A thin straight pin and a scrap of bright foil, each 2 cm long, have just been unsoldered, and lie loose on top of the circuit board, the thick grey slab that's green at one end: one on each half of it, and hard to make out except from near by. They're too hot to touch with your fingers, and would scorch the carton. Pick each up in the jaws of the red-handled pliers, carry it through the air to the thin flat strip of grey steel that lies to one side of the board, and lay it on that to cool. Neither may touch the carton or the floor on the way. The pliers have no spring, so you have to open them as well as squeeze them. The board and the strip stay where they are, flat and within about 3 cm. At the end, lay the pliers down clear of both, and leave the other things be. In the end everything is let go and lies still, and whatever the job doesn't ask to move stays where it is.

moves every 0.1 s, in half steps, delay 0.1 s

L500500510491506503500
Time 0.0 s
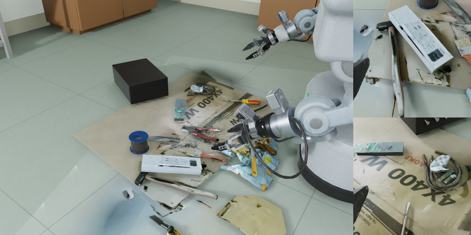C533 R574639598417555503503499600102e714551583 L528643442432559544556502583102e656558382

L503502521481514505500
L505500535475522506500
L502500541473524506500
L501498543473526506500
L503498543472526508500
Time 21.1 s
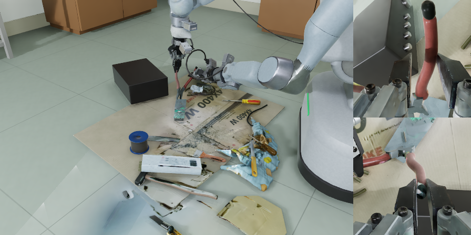C533 R498653580492600497418492444010e581537604 L514663592443538573576558529024e577597456

R510506489 L508510485500498500500
R509506491498500498490 L510508487
R509506493 L509508491498500498500e487496490
R507508493 L507510491e483494491
R505508493 L505506493
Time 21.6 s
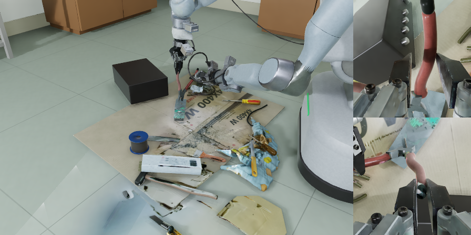C533 R500654578493600496418492444010e582538605 L516665589443539573576557529024e577597454

R505510495500500498490 L505506497
R503510494 L505508497
R503510496 L503510496
R502508500 L504510499
R502508502 L502508500e489494504
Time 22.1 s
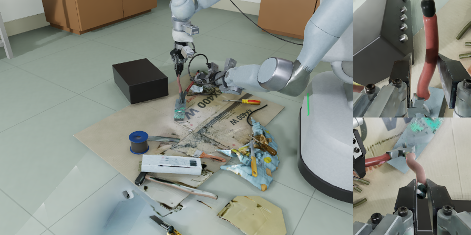C533 R500656576493600496418492444010e581539604 L516666588443539573576558529024e576597453

R502508502 L502508500e487494504
R502508500 L500506500
R500500500 L500500500
L500500500
hold
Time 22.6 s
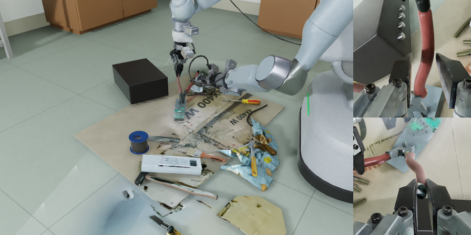C533 R500656577493600496418492444010e581539603 L516667588443539573576558529024e575596454

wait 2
L494494497507496491500
L489488492513492484500
R502502498 L486484486518488478500
R502502498 L486486484520486475500
L484488483520484473500
R502502498 L482488485520484473500
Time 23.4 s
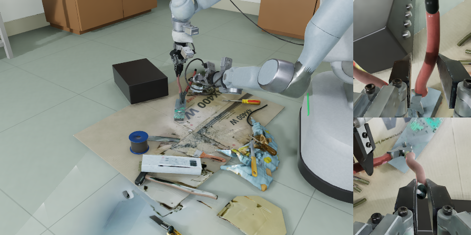C533 R500656577493600496418492444010e581539603 L514664586444539573582539542024e576597451

R502502498 L482488485520486475500e498500486
L484490485515488480500e492498485
L485492490510492485500
L489490494512494488500
R502502500 L487492492512494488500
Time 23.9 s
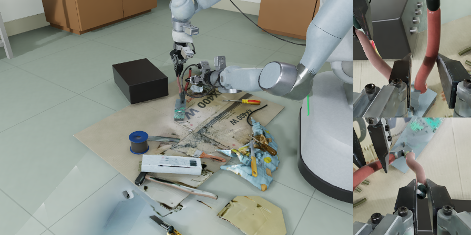C533 R500656577493600496418492444010e581539603 L510662583443539573582517555024e577598448

R502502500 L493500491505496493500
R506502501 L491498491
R508502503 L487498490e481492491
R506502503 L487498490e481492493
R503502505 L487498492
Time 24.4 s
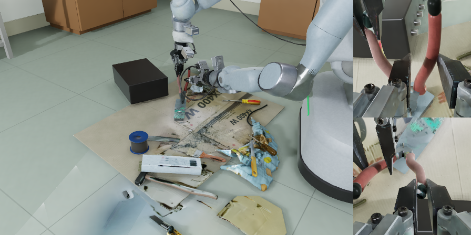C533 R500656576493600496418492444010e581539604 L509662582445539574582510556025e576597447

R503502505 L487498492
R503502505 L489498492
R503502505 L489498492
R503502505 L487498492
R503502505 L489498494
R503502505 L489498494
R504496503 L485490490
R504488503 L484482487
R498472488500500500490 L476468472500496502500
R490462474498498502490 L468458459498494502500
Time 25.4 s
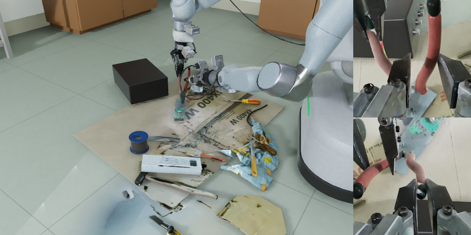C533 R501655575493600495418492443010e581538604 L509660581445540573582511556026e575597444

R481466454495496503490 L459462439495492503500
R478476444496496501490 L458470431495492505500
R483484451496496501490 L462478435495492505500
R481488451496496501490 L462482435495492505500
R478492444496496501490 L459486429495490505500
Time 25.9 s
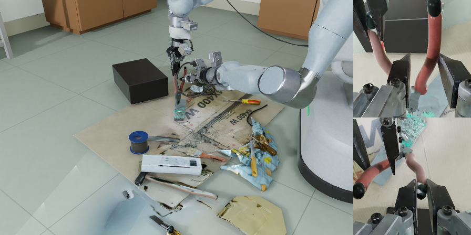C533 R496649562490599490420487441010e578537601 L504654568442542570580515558026e573595432

R480494448496496501490 L460488433495492505500
R481498451496496501490e488520476 L462492433495492503500
R478502444496496501490e486524472 L461496427493492503500
R480504448496496501490 L462498431493492505500
R481506451496496501490 L462500433495492505500
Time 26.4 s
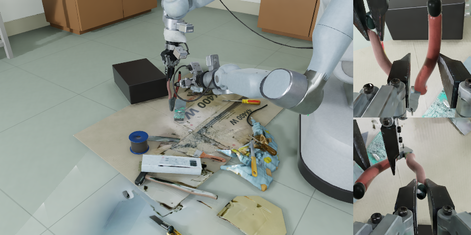C533 R490647548489598486423482439010e574540595 L498653554438543565577519560026e573592422

R478508446493496503490 L461502429493492505500
R479508450493496503490 L462502431493492505500
R479512450496496501490 L462504433493492505500
R479516450496496501490 L462508433493492505500
R481516454496496501490 L463508438495492505500
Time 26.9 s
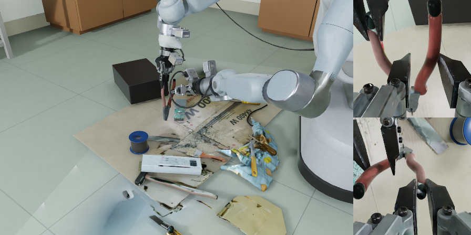C533 R484649531486597479427476436010e569543585 L491656537434545560574525563026e573589414

R489510478 L474502459497494504500
R490512484498500502490e501522482 L477502466497494504500
R490514484498498502490e501524484 L475506466495494505500
R492518485 L477508468495494505500
R493514491498500500490 L478504472497496504500
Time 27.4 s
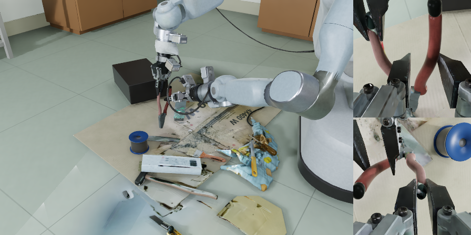C533 R481651523485596475429472435010e568547579 L487658529431546556571529564026e573588410

R497512493 L482502475
R498510498 L483500481e511504498
R500512502500498500490 L484502485497496504500e512508504
R499514504 L484506485497494504500
R499518504 L486508486497494504500
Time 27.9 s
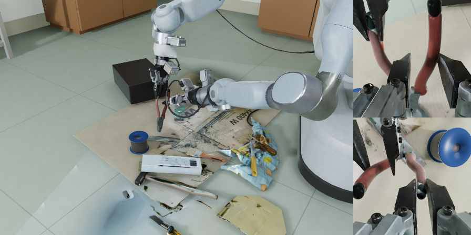C533 R479653520485595473430470435010e567549575 L486660526430546554570531564026e575588409

R499518504500500500490 L486508486
R501512506 L487504490
R502508511 L489498494
R504506511 L489496494
R504506511 L489496494
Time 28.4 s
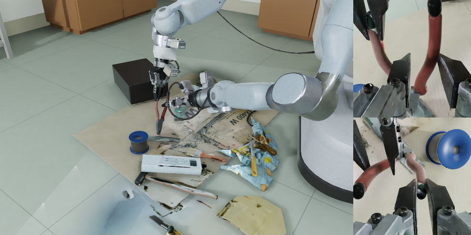C533 R479655519485595471430469435010e567550574 L485662525429546553569532565026e575589410

R502506511 L489496494
R502506511 L489496494
R502506511 L489494492
R502506511 L489494492
R504512511 L491500494
R504518513 L490506496
R504526515 L490514496
R504530513 L490518496
R504526513 L490516496
R504520513 L490510496
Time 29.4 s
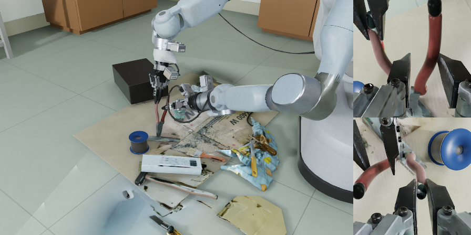C533 R479659519485595471430469435010e567552572 L485666525429546553569532565026e575590412

R502514512 L489504494
R502512511 L489502494
R501508508 L492500499
R499504506 L498500502
R495502505 L503504507493502507500
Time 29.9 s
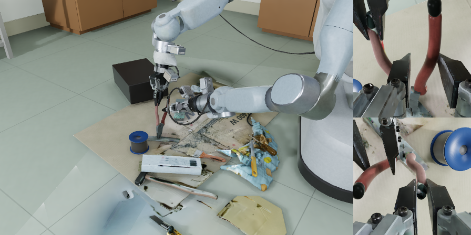C533 R479661519485595472430469435010e567553571 L485668525429546553569532565026e575591413

R495502503 L508508511488506510500
R495500503 L508508511491506507500
R497500504 L512512512489508506500
R497500504 L516514513487510508500
R497500504 L518514515485512508500
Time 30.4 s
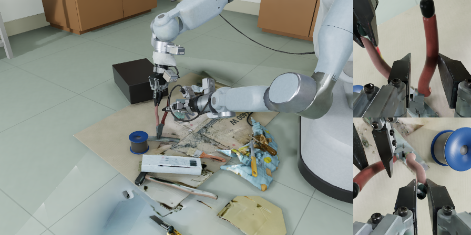C533 R479661519485595472430470435010e566553569 L485669526427545552568544559025e574591415

R497500504 L514512512489508504500
R497500504 L512510512491508507500
R497500504e504510501 L514512512487510508500
R497500504e504510501 L515514510487508506500
L511506510495504503500
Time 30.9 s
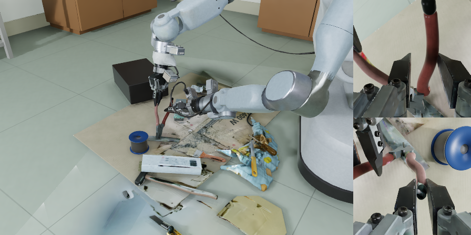C533 R478661519485595473430470435010e567553569 L487671528427545552568555548025e573590416

L509504507
L507504505
L507504505
L507504505
L507504505
L506504503
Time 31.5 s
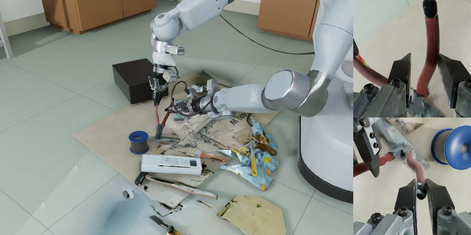C533 R478661520485595472430470435010e567554569 L488671528427545552568556547025e572590417

L504504501
hold
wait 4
R501478506502498500490 L505480509498502500500
R504456513 L507458517496504501500
R504444527504490501490 L510448542497506504500
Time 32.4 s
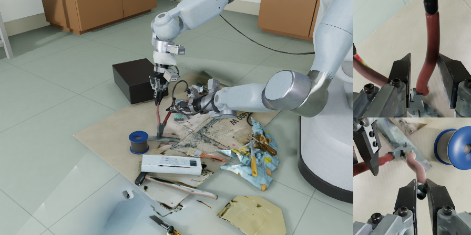C533 R480660521486596474430472434010e567553571 L490670529428546552569556545025e572590417

R503442533508484501490 L509450560499506504500
R504444537510484500490 L513456569500506502500
R499462518506488501490 L509470544
R501470522504488501490 L509478546502504500500
R511476536508484499490 L511484556
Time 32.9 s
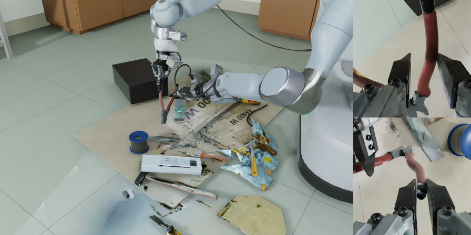C533 R483651530491597479437478426010e567546579 L493662541430546555570557542025e570591421

R510474552512484500490 L514478575502504500500
R502478529508488501490 L507486548
R504482525506486501490 L504494541502500500500e509512534
R511486536508484499490 L508498554504500501500e513516549
R512488553512482498490 L515496571
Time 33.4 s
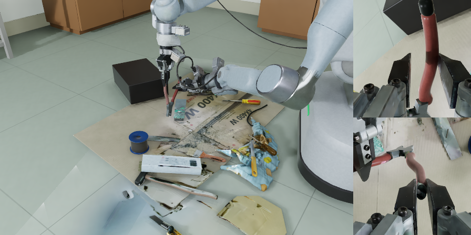C533 R487648540495599486446486417010e568543583 L496659556431545557571557541025e570593430

R503488531508488499490 L508500542
R503490523508488501490 L502502537504496501500
R506494523508486501490 L500504536504494501500
R508498528508486499490 L507504544504496501500
R503496521506488501490 L503504531504496501500
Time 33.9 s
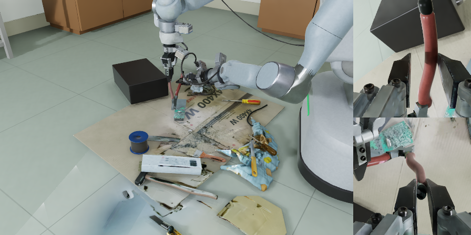C533 R492649549499600494456494410010e569541586 L500659569431543558571555544025e573596442

R498494516504490501490 L501506522
R496492510504494501490 L499504516
R495494507504494503490 L496502512504494499500
R493496503504492503490 L494500509509490497500e499498520
R495498503504492501490 L498502510511488496500e499498520
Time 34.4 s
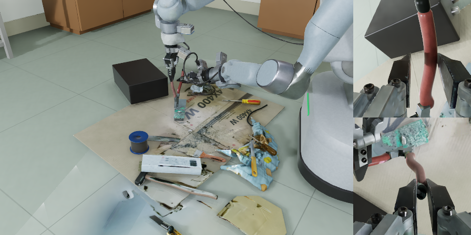C533 R494651554501600499462499407010e569541587 L501660574429542557570552549025e575597448

R495498503504492501490 L496500510509492497500
R494500499504492501490 L495500505509492495500
R492504497504494503490e492490489 L492502497509490495500
R493500493e493490493 L495504495505494497500
R492494499 L496502497
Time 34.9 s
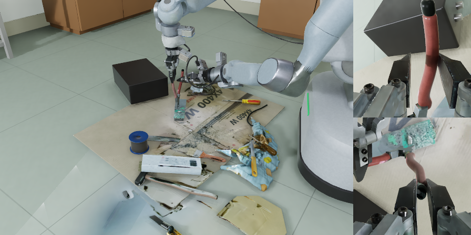C533 R495653555501600502467502406010e568540586 L501660576426540555568546558025e576597452

R488490496 L494500497
R488490496 L494500497
R488490496 L494500497
R490490496 L496498497
R493490495
R495494495
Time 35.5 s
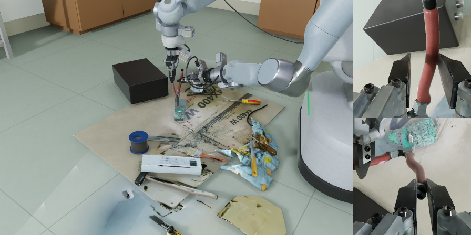C533 R494652555501600503467503406010e568540586 L500661575426540554567545558025e576597452

R496496497
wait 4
R502502498 L502502500
R505502497 L506504499500500502500
R509504495 L511506498
R513506496 L517510497
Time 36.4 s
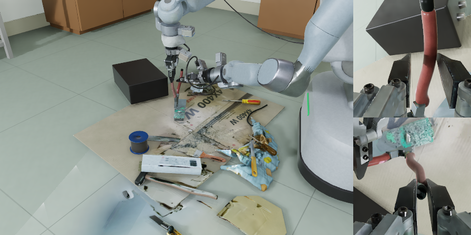C533 R494652554500600502468502405010e568539586 L500660575426539554567546559025e576597452

R511506498 L514510498e490496496
R511510498500498498490 L512508498e488496496
R512512498e496494497 L510504500
R512512498e496492497 L508504499
R508510499 L511508498
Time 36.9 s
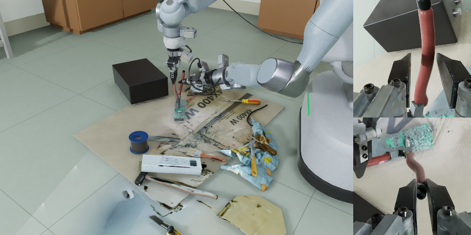C533 R496653553501600502468502405010e568539586 L502662574426539554567546559025e575597451

R506510499 L513514496
R507510497 L511514498
R508512499 L507512497e491496503
R508512499 L506510501e487494504
R506512499 L504508503
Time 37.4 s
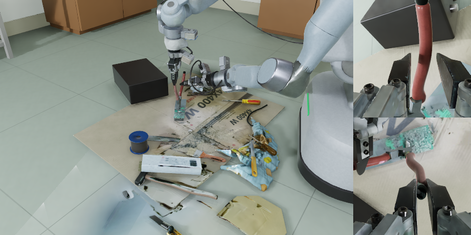C533 R497655553500600503468503405010e568539586 L504664574426540554567545559025e575597451

R504512501 L502508500
R504512501 L502508500
R504512501 L502508502
R504512501 L504508503
R504512501 L504508503
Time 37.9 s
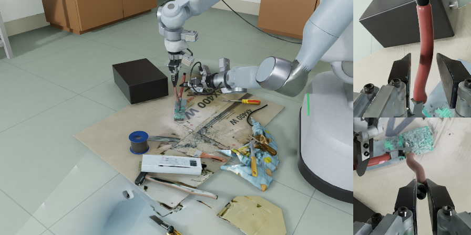C533 R497656553500600503468502405010e568540586 L503666573426540554567546559025e574596452

R506512503 L504508503e489494504
R506512503e495496493 L504508501e489494504
R506512501e495496493 L502506502
R500500500 L500500500
L500500500
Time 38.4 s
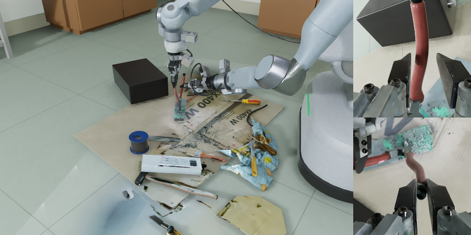C533 R496657552500600502468502405010e568539585 L504667573426540554567546559025e573596453

hold
hold
hold
R503502505 L499492494507496495500
R507502507 L498484488512492490500
R507502507 L499484484519488485500
